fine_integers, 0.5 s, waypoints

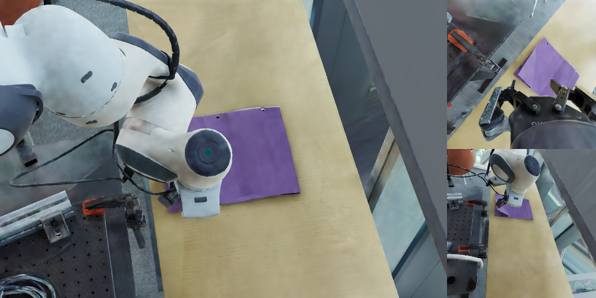R 459 176 131, -8 41 -91, 74 63 21, 88. Camera 437 -441 1258, 8 51 -86, 99 -16 0
45934,17638,13130,-11405,-26146,-5045,8800

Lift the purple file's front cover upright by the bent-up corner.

46554,19190,5519,-12194,-25395,-5758,8800
